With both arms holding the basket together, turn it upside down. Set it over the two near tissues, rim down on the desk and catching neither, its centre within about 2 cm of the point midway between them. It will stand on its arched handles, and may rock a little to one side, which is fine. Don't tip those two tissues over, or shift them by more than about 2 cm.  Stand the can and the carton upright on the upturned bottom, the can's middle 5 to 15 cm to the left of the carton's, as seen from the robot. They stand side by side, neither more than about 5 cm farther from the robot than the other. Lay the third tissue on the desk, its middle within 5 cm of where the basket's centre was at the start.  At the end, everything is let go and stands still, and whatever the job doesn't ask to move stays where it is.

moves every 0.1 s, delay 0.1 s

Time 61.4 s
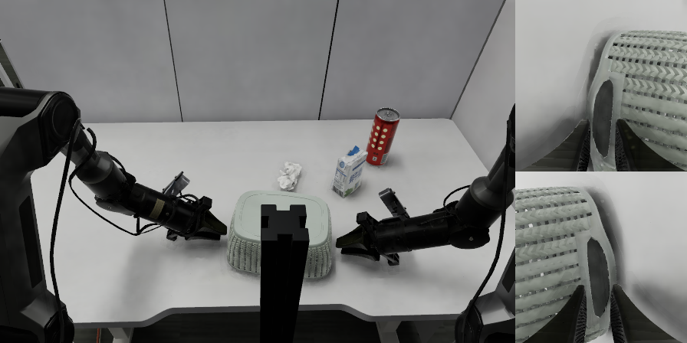C545 R545657359423560523558580486015 L486657367579561504561421497016

R508504503502499495500 L492503503502500503500
R507504503502499495500 L492503503502500503500
R505503502501499496500 L493503503502500503500
R503502501 L495503503502500503500
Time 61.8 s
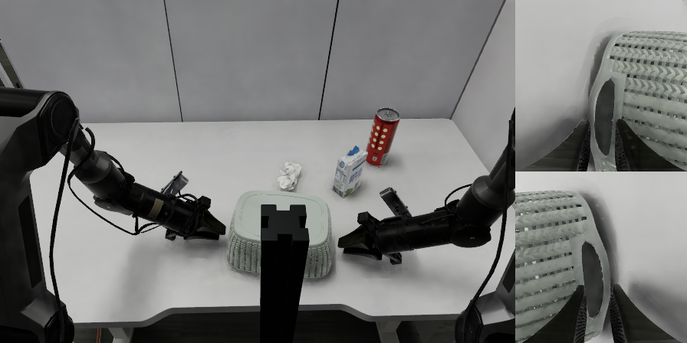C545 R547657359425562523561578487015 L485657367579562505562421497016

L497502502
L498501501
hold
hold
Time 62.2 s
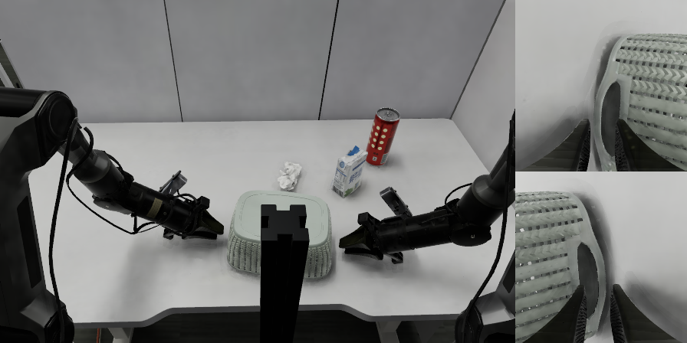C545 R547658360426563523562578488015 L484657368577563505563423495016

hold
R503496500505501496500 L496492501505498502500
R507492500510502491500 L493483502510495504500
R511487498515502485500 L490474503516494507500
R513485497518502482500 L489469504521494509500
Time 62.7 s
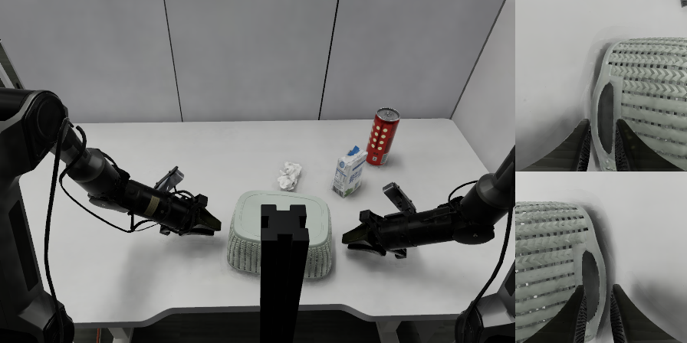C545 R549655361430565529567574494015 L482654369575565513566426490016

R516481497521502479500 L492462505526495511500
R518479498523502477500 L494458506528495511500
R520476499524503476500 L499455509530496512506
R522474500524503476500 L502453511530497513506
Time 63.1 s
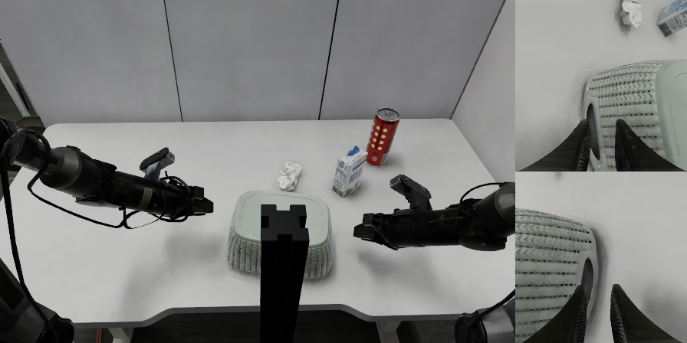C545 R554647361448570548583555509015 L479639371566566537575441472018

R525469503523504475516 L511452515528498514515
R527465504522505475516 L518452519526499515513
R530459507518507476523 L532455526520498517521
R531455509514509478516 L542459531515498519516
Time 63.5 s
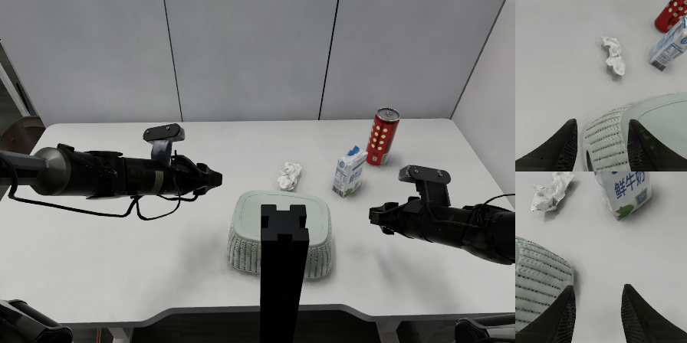C545 R562635363470564570595525518034 L484623376555560559583467456038

R530450515506511482523 L550476533505497520521
R528447519500513486517 L553494534497496522514
R521455516494511491517 L552515533488496522515
R515464513491509495510 L551528531484496521509
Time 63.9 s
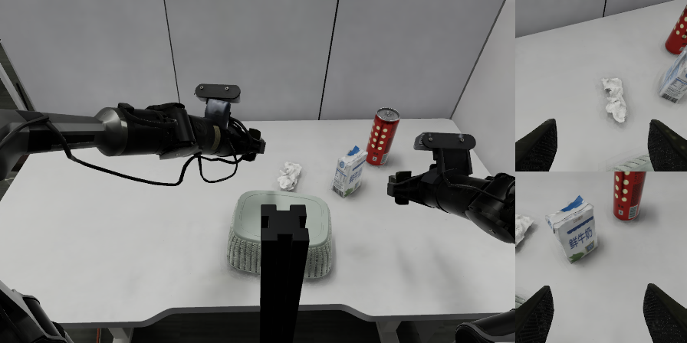C545 R572617369493561579600503506064 L501614389538565565590491456065

R509477509491505497508 L545540528481498517507
R505487506492503499500 L540547525480499515500
R502498503494502500500 L531545519482500511500
R499503501496501500500 L524541515484501508500
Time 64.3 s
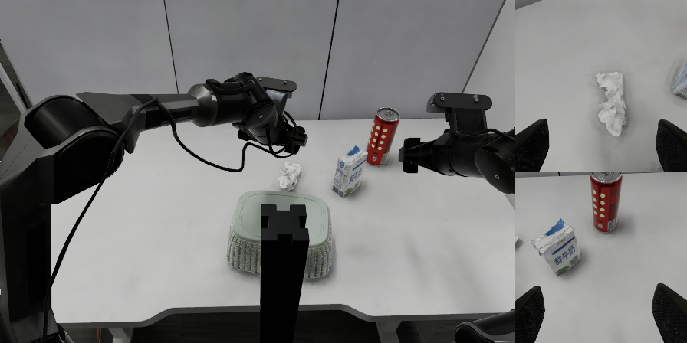C545 R576607372500566575600501499074 L516625401522582552591501459074

R498504501 L514530510489500504500
R498503502 L510522506492500502500
R498503502 L505512503495500501500
R498503502 L503506501
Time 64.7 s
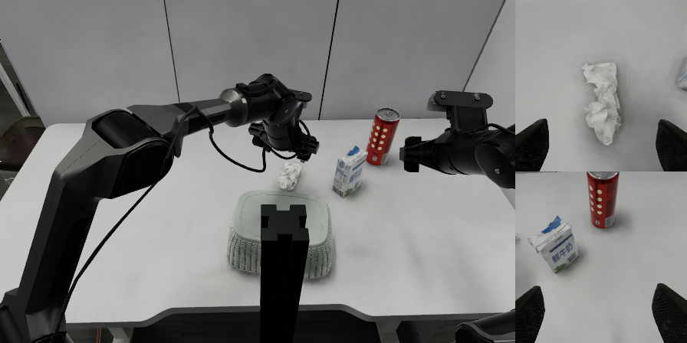C545 R576607372501567574600500498074 L521635405517589542591502458074

R498502501 L502503499
R498501501 L503503499
L502503499
L502503499
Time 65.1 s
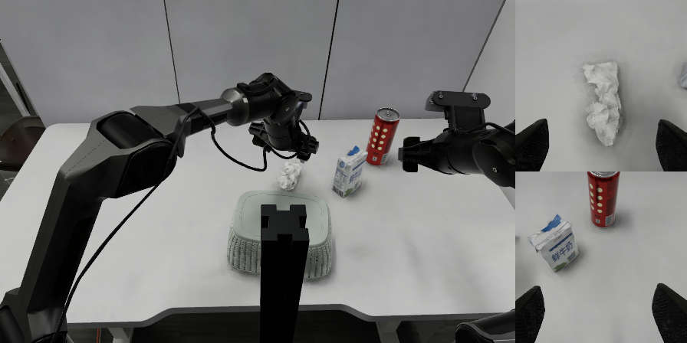C545 R576608372501568573600500498074 L521636405517590541591502458074

L502502499
L501502500
hold
hold
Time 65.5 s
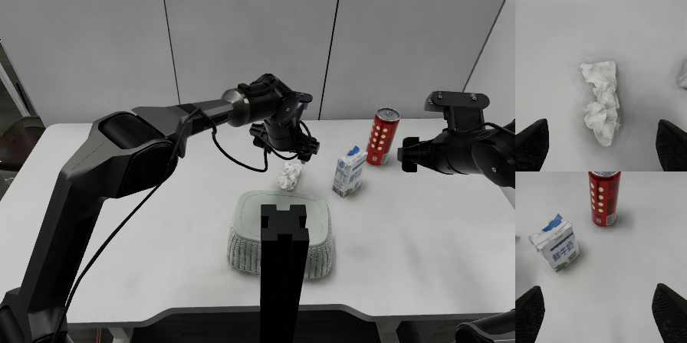C545 R576608372501568573600500498074 L521636405517590540591502458074

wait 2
L502507505500498500500
L504515509
L505526514500496500500
L506533517500494500500
L507536518501494499500
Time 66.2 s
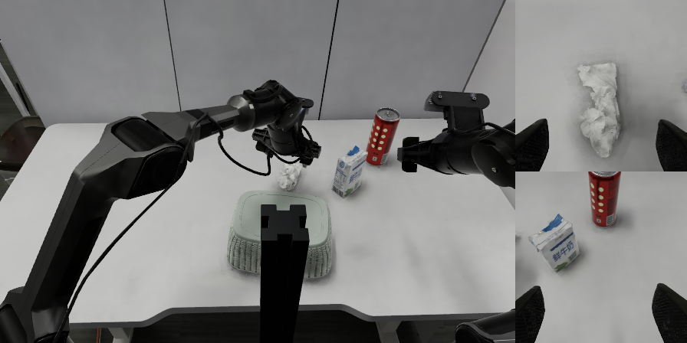C545 R576608373501568573600500498074 L523642407515591539592501461074

L507537519502494499500
L506534517502496499495
L505531515502498499495
L504521511502499499494
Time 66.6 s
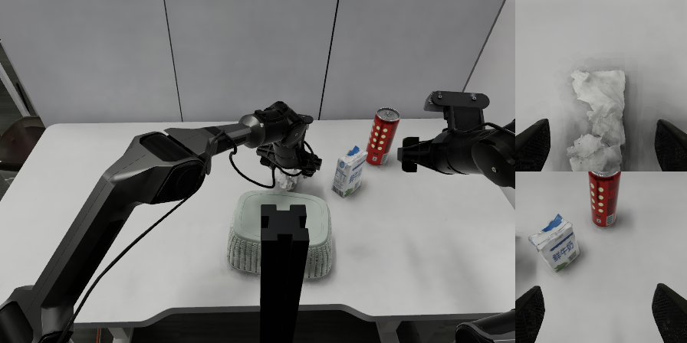C545 R576608373501568573600500498074 L524656411513591539594501466071

L503514509502500499494
L502505506503500499494
L502499505503500499495
L502497504
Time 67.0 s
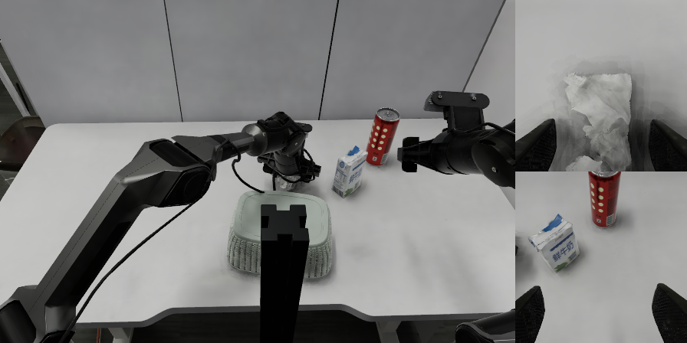C545 R576608373501568573600500498074 L525662413513591539594501467063

L501498503
L501498503
L501498503
L501498502
L501499501
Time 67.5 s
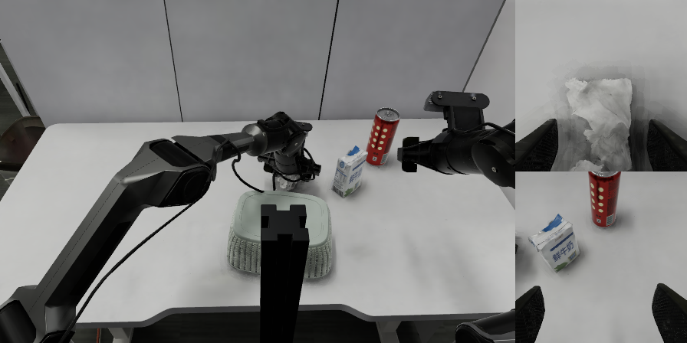C545 R576608373501568573600500498074 L525661414513590541594501467061

hold
hold
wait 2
L500500499500501500495
L500500499500501500495
